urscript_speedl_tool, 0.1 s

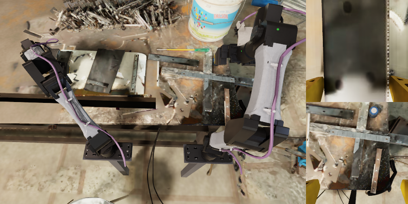R 300 519 461, -1 88 47, 100 1 -1, 93. L -499 799 628, 0 91 41, 100 0 -1, 74. Camera 803, 1 88 48, 100 -1 0

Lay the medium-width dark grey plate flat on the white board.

speedl(in_tool([0.000, 0.000, 0.000, 0.00, 0.00, 0.00]), a=5) # right
rq_move(0) # right
speedl(in_tool([-0.001, -0.007, -0.002, 0.02, 0.00, 0.03]), a=5) # left
rq_move(163) # left
